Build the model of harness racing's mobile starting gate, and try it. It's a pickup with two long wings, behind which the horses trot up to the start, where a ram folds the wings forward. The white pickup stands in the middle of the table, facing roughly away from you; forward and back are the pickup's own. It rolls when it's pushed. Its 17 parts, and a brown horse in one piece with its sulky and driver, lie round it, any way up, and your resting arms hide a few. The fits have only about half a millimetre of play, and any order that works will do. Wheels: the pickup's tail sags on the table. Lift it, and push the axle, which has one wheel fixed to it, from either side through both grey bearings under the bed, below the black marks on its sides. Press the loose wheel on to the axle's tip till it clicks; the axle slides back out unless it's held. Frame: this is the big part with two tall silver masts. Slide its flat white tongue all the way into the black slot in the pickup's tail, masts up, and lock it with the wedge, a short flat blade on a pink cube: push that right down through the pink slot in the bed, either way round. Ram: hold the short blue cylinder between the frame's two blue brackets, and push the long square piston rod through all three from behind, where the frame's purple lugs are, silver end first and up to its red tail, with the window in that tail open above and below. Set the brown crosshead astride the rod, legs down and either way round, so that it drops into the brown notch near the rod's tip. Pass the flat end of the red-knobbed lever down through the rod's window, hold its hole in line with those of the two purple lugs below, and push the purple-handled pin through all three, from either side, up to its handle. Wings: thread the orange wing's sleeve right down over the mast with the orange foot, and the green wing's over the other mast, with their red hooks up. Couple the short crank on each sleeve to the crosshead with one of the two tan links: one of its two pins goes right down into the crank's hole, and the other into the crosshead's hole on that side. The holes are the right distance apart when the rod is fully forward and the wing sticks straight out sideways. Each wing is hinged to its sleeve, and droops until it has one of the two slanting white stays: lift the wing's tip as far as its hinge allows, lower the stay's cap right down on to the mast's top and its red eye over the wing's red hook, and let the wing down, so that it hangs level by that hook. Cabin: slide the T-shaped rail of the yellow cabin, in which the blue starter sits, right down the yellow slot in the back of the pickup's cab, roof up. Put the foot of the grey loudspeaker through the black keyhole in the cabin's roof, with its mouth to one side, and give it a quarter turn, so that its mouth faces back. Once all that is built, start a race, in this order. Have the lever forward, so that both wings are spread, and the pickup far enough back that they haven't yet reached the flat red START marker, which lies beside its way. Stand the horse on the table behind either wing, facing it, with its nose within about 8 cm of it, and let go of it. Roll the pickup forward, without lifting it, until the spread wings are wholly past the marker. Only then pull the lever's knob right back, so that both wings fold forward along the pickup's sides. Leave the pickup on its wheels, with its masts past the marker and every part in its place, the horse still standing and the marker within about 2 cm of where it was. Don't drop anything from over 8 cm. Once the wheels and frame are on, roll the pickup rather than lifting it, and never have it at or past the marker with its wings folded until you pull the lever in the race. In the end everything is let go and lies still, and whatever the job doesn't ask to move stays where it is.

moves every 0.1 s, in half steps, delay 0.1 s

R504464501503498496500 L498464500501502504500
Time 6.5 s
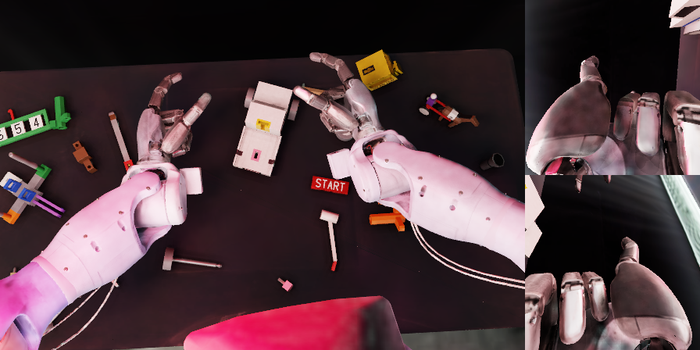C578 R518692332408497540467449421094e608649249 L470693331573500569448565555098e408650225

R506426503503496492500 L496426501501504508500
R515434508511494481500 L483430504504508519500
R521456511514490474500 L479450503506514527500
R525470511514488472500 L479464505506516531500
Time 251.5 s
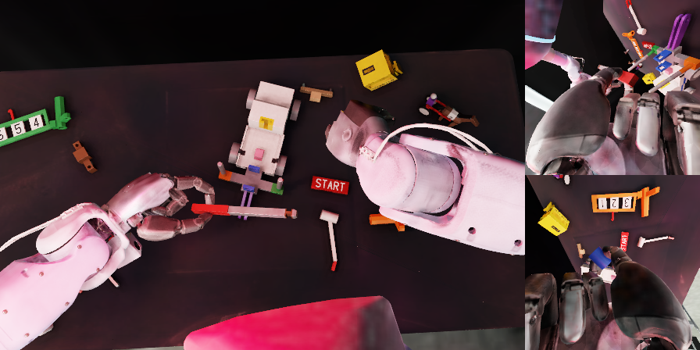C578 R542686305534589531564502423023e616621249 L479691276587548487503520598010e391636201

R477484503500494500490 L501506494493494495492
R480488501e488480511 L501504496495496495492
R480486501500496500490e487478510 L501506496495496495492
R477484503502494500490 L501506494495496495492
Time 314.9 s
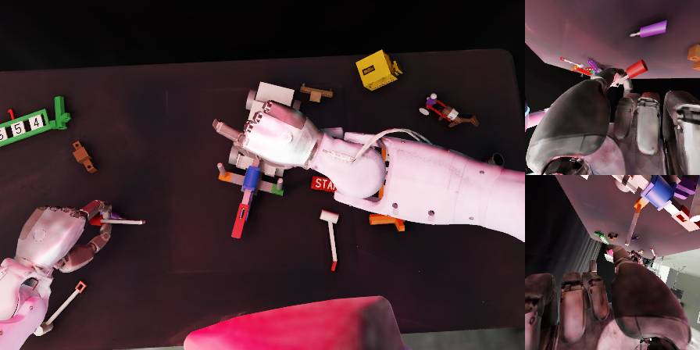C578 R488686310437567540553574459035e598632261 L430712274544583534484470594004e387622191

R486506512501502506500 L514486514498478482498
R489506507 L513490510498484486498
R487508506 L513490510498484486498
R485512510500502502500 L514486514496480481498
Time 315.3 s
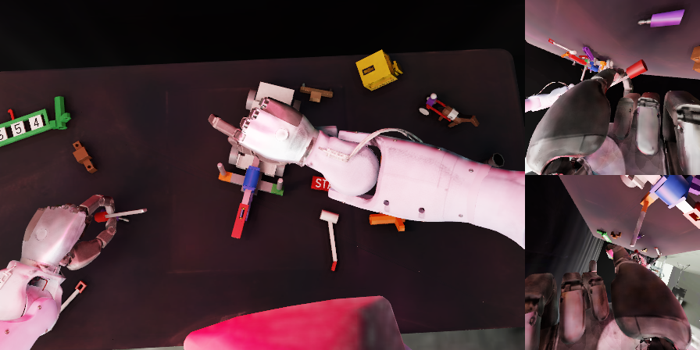C578 R486687312435564541550576459035e596634262 L433710277548578539468474591004e387622191

R489510507 L513490510496486485498
R496504501 L513490510498484484498
L516486514497478479498
L511492510498488488498
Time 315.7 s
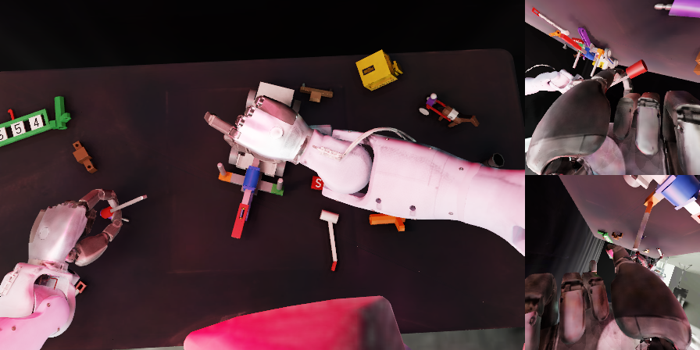C578 R484689313435564542549577459035e593635263 L436707280553572545452482586004e388623193

L511494510496488487498
L516492514495480479498
L520492517493478475498
L520496517491478475498
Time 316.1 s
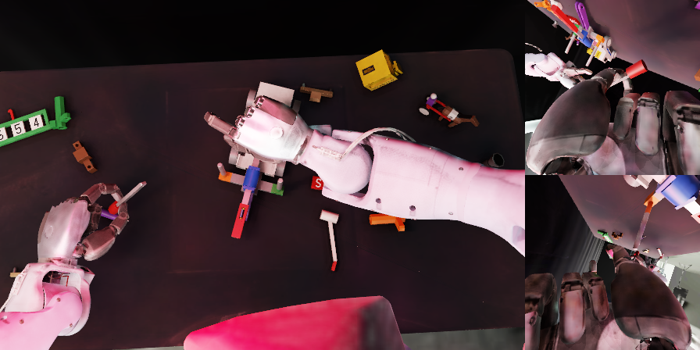C578 R484689313435564542549577459035e593635263 L439705283556567550439492579004e388623195

L520496517491478475498
L522498517491478475498e503518510
L522498517491478475498e503520508
L520498515489476474498
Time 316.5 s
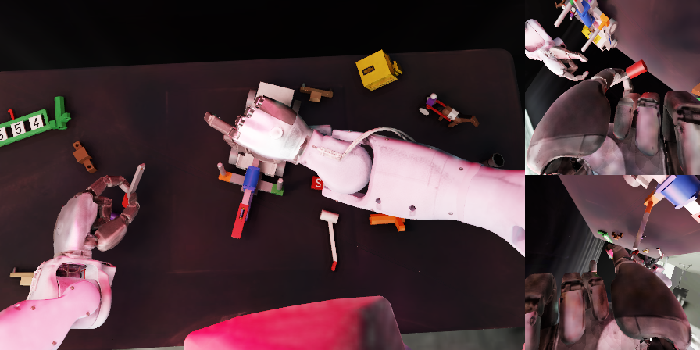C578 R484689313435564542549577459035e593635263 L443703288559559556427510567004e389626199

L520496517490478472498
L520498517488480472498
L522496517487482474498
L522496519488482472498
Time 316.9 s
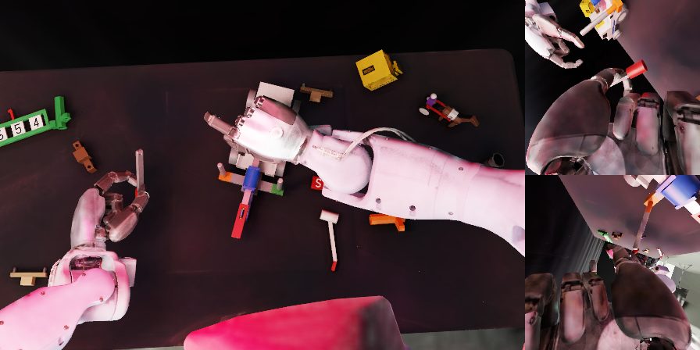C578 R484689313435564542549577459035e593635263 L447702292560552561421532552004e390629202

L520496517488480472498
L520496517488482472498
L520496517488482472498
L522496517488482472498
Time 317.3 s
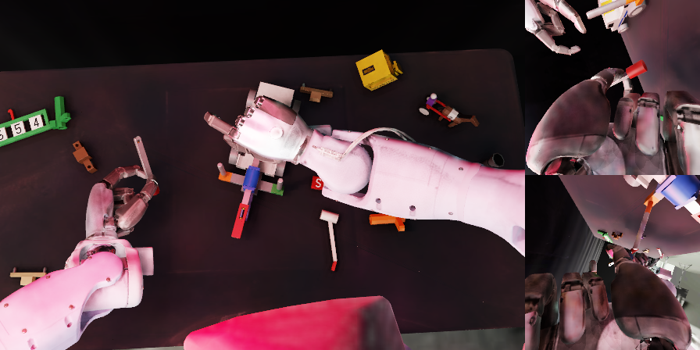C578 R484689313435564542549577459035e593635263 L450701296561545565423553536004e391632205

L522496519486484472498
L520496519486484472498
L520496517486486472498e506522503
L520496517486486470498e506520503
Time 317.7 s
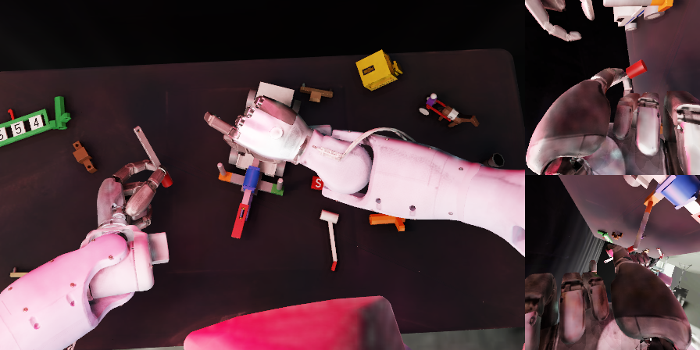C578 R484689313435564542549577459035e593635263 L454700300562539568433572520004e392635207

L518498517484486470498
L520496519486486472498
L520496517486486470498
L520496517484486470498
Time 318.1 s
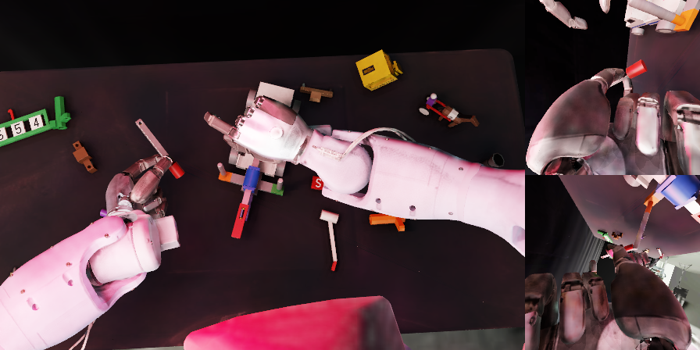C578 R484689313435564542549577459035e593635263 L457700304562533571450586504004e394638209

L520496517484488470498
L520496517484490470498
L518496519484490470498
L518496519486490470498
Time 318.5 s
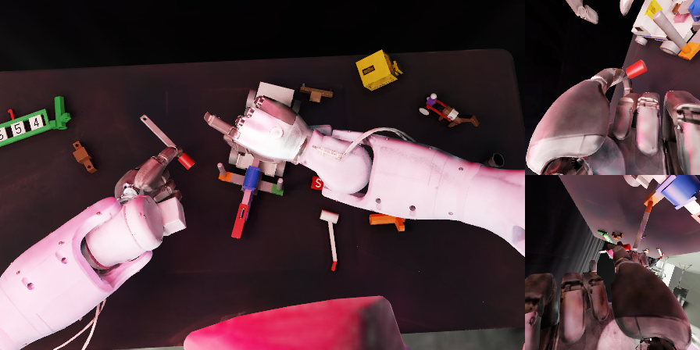C578 R484689313435564542549577459035e593635263 L461699308562528573471595488004e395641211

L520496517484490470498
L520496517484490470498e508498517
L518496517484490470498e508496519
L516494518486492472498
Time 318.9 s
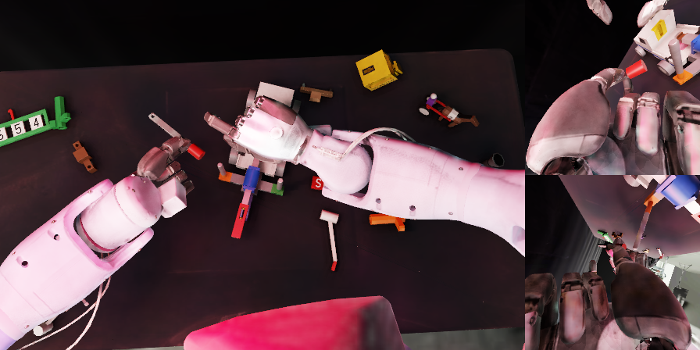C578 R484689313435564542549577459035e593635263 L464699312562523575495597474004e397642214

L511496512492496481498
L511498510492496483498
L513498512489494478498
L513496512490496481498
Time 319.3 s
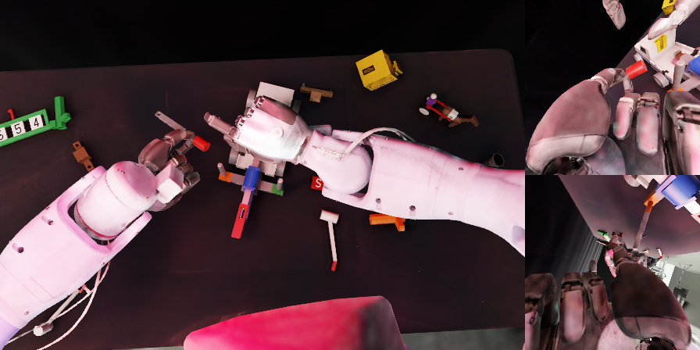C578 R484689313435564542549577459035e593635263 L467699314562519576512593467004e398643216

L511498510492496483498e504492513
L511498510492496481498e502492512
L507496511494496483498
L507498509494498485498
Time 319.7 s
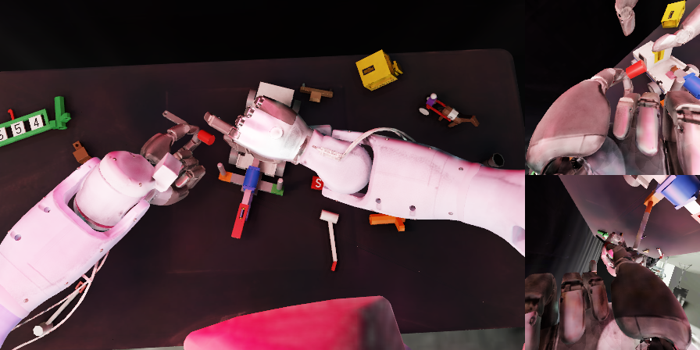C578 R484689313435564542549577459035e593635263 L469698316562515577526588461004e399643218

L507498507494498487498
L507498507493498489498
L507498507495498489498
L507498505495498489498
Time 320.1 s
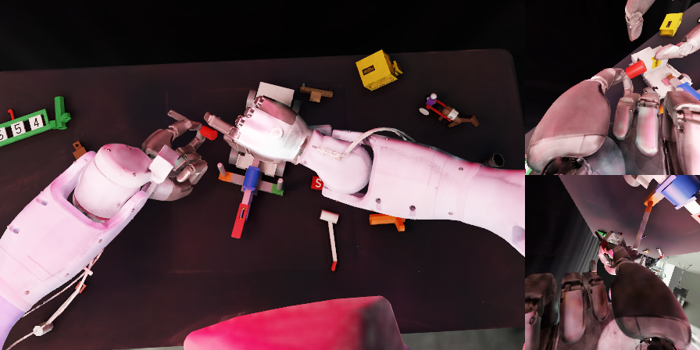C578 R484689313435564542549577459035e593635263 L470698318563513577535583457004e400643219

L505500505495498489498
L505498505495498491498e501492508
L504498503497498494498e501488508
L501496506499498494498
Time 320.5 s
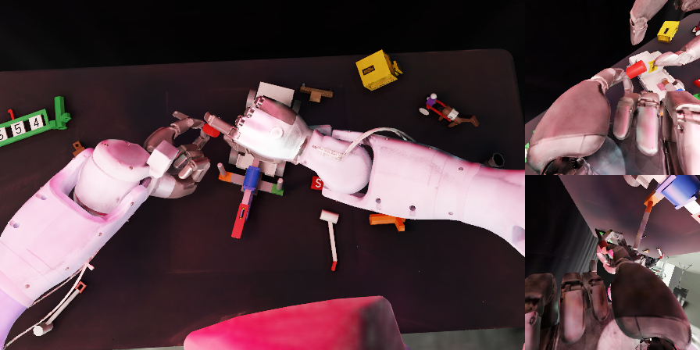C578 R484689313435564542549577459035e593635263 L471698319562512577541579455004e401643220

L503500506497498492498
L505498505497498492498
L505498505497498492498
L505498505495498491498
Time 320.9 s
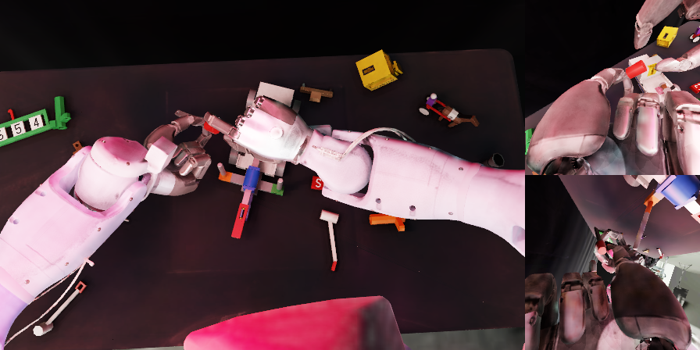C578 R484689313435564542549577459035e593635263 L472698320562510578546576454004e402643221

L505500505495498491498
L505500505495498491498
L504498503497500494498
hold
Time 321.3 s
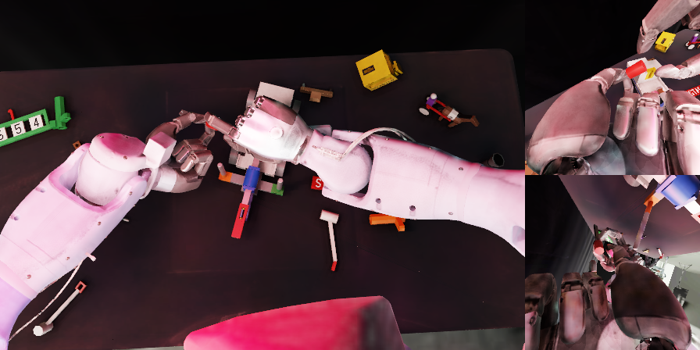C578 R484689313435564542549577459035e593635263 L473698321561509578551571451004e402644222

hold
hold
hold
R496504501502498500500
R493508505
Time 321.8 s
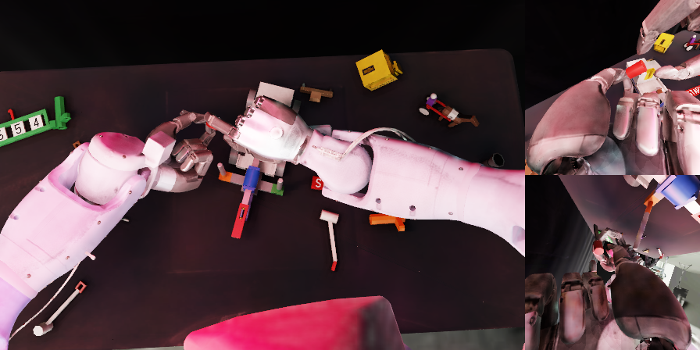C578 R484689314435563542549577459035e593636263 L473698321562509578552570451004e402644222

R493508505
R494508503502498500500
R494508503
R494506503
